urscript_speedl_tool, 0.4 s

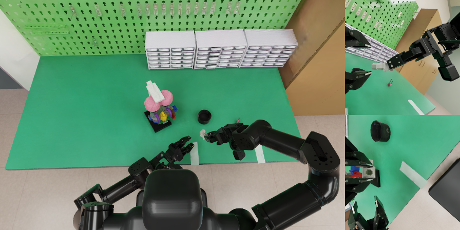R 185 1040 394, -52 81 26, -72 -25 -65, 22. L 88 1047 369, 79 2 62, 31 85 -42, 46. Camera 1248, 0 89 45, 100 0 0

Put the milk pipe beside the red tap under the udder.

speedl(in_tool([-0.017, 0.040, -0.004, 0.06, 0.12, -0.19]), a=5) # right
rq_move(233) # right
speedl(in_tool([0.000, 0.000, 0.000, 0.00, 0.00, 0.00]), a=5) # left
rq_move(147) # left
